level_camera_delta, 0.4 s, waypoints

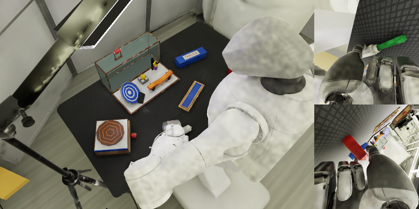R 457 982 857, -81 58 -6, 7 0 -100, 47, tips -45 -69 201, -41 -124 201, -18 -77 99, 1 -78 93, 19 -85 82. L 112 1024 444, 22 97 2, -44 8 89, 46, tips -51 71 199, -50 126 200, -21 74 101, -1 77 95, 18 83 84. Camera 1043, 0 86 52, 100 0 0

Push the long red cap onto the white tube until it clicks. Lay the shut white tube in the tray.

R500500500500500500453t504492498i503507498 L501500500500500500454t504507498i503493498
